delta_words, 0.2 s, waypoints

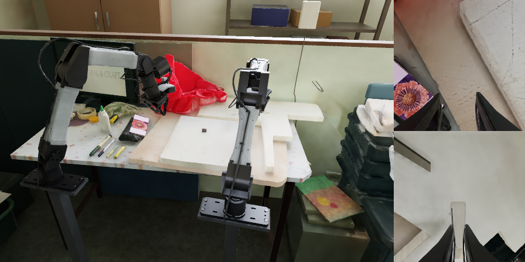R 297 542 1134, 27 92 30, 63 -40 66, 12. L -153 515 1053, 21 95 23, 78 -2 -62, 40. Camera 630, 0 50 86, 100 -1 0

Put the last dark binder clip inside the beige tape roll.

R right 4 down 22 tipnear 2 ccw 1 close 6 L right 37 up 10 near 11 tipaway 2 ccw 8 tipright 3 close 1
